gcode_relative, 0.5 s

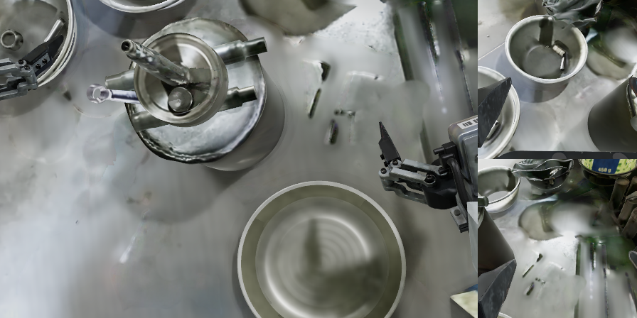R 412 -255 266, 73 30 -61, 37 -93 -1, 101. L 508 180 276, 70 -35 -62, -34 -93 14, 101. Camera 300 -194 880, 9 21 -97, 2 -98 -21

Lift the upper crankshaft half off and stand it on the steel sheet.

T1 G91 G1 X-0.9 Y65.4 Z31.7 A-0.4 B0.3 C6.8 S101.4
T2 G91 G1 X-33.3 Y-17.5 Z19.2 A-4.6 B5.0 C-9.8 S101.4
